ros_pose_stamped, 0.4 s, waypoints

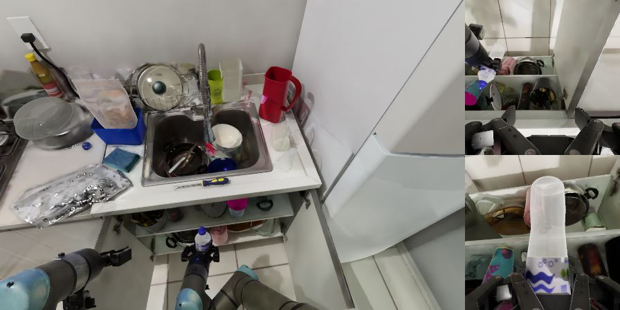R 448 77 131, 74 -11 -66, 15 99 0, 60. L 376 309 422, 45 -2 -89, 3 100 0, 88. Camera 164 -3 1106, 58 -8 -81, -14 -99 0
right_pose: {position: {x: 0.4484, y: 0.0775, z: 0.1305}, orientation: {x: 0.069, y: 0.908, z: -0.029, w: 0.412}}
right_gripper: {position: 0.0596}
left_pose: {position: {x: 0.3758, y: 0.3092, z: 0.4216}, orientation: {x: 0.016, y: 0.972, z: -0.006, w: 0.233}}
left_gripper: {position: 0.0876}

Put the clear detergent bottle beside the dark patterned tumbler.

right_pose: {position: {x: 0.5427, y: 0.1187, z: 0.1323}, orientation: {x: 0.014, y: 0.907, z: -0.005, w: 0.420}}
right_gripper: {position: 0.0205}
